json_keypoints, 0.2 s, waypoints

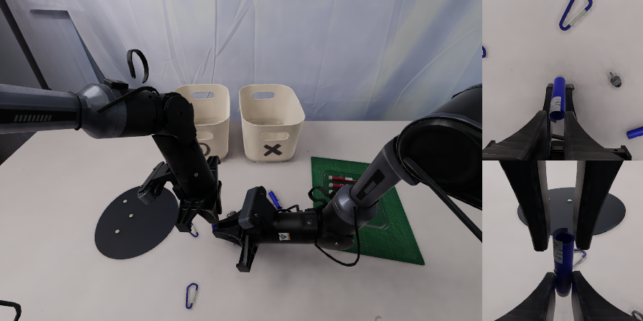R 255 42 54, 21 91 -37, 97 -23 -2, 12. L 258 54 108, -7 -25 -97, 97 -22 -2, 14. Camera -9 1 493, 74 -1 -68, -1 -100 0
{"right": {"points": [230.0, -67.1, 98.9, 239.5, 45.2, 54.8, 270.6, 37.8, 54.2]}, "left": {"points": [266.3, 83.9, 223.9, 274.4, 50.6, 107.6, 241.1, 58.3, 108.1]}}

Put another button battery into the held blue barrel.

{"right": {"points": [229.8, -67.0, 98.9, 245.1, 44.0, 54.8, 264.5, 39.4, 54.5]}, "left": {"points": [260.9, 90.0, 235.3, 276.0, 57.8, 119.5, 244.1, 67.4, 117.4]}}
